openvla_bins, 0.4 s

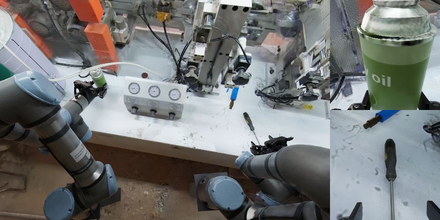R 475 148 957, -6 -36 93, 94 -33 -6, 87. L -356 -150 1053, 29 -62 73, 94 34 -8, 64. Camera 994, 0 -37 -93

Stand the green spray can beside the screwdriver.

128 128 128 128 128 128 254 123 142 119 123 107 124 70
